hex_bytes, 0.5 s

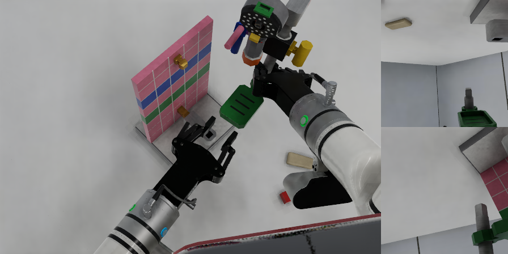R 117 622 332, -26 58 77, -96 -22 -16, 16. L 43 641 234, 59 15 80, -80 -1 59, 32. Camera 831, 0 93 36, 100 0 0

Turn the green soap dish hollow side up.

800800800800800800FFF7FD7EF8E68058007F30CF
